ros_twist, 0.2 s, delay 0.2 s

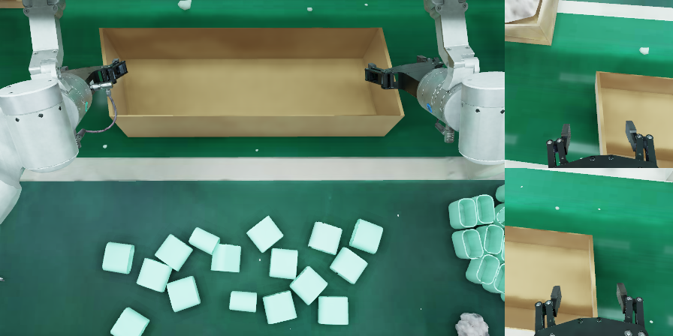R 603 -242 172, 59 8 -80, 14 -99 0, 70. L 606 226 177, 60 9 -80, 14 -99 0, 70. Camera 300 -7 856, 21 -1 -98, -2 -100 1

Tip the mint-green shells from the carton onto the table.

finished: true
